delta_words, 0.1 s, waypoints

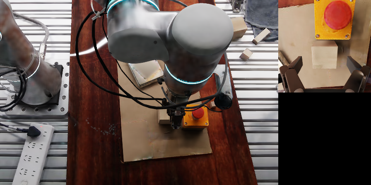R 102 753 244, 1 100 0, 1 0 -100, 86. Camera 843, 0 93 37, 100 0 0

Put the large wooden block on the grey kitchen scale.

R left 8 down 18 tipleft 1 open 1
